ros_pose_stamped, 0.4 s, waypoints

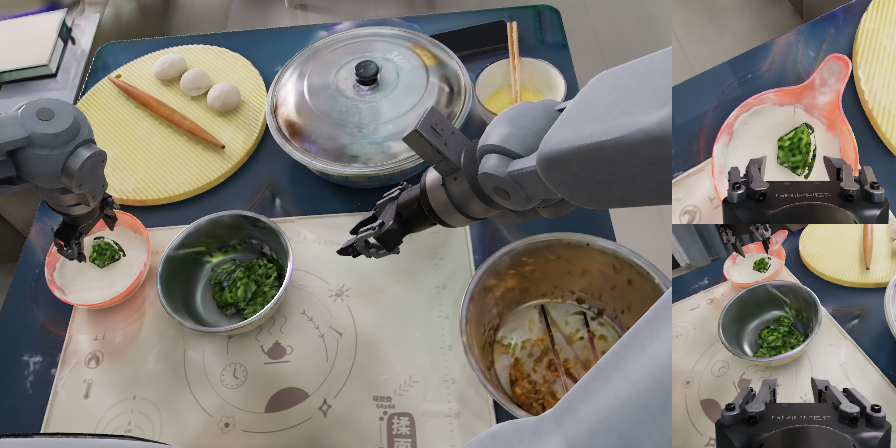R 420 -111 182, 18 66 -73, 90 -41 -15, 34. L 493 296 88, 16 30 -94, 88 -47 0, 62. Camera -7 -197 856, 55 13 -82, 4 -99 -13
right_pose: {position: {x: 0.4198, y: -0.1106, z: 0.1822}, orientation: {x: -0.797, y: -0.478, z: -0.266, w: 0.255}}
right_gripper: {position: 0.0345}
left_pose: {position: {x: 0.4933, y: 0.2964, z: 0.0879}, orientation: {x: -0.845, y: -0.505, z: -0.151, w: 0.090}}
left_gripper: {position: 0.0619}

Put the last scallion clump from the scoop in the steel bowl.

right_pose: {position: {x: 0.4197, y: -0.1106, z: 0.1821}, orientation: {x: -0.797, y: -0.478, z: -0.266, w: 0.255}}
right_gripper: {position: 0.0346}
left_pose: {position: {x: 0.5024, y: 0.3087, z: 0.0504}, orientation: {x: -0.844, y: -0.507, z: -0.139, w: 0.108}}
left_gripper: {position: 0.0611}
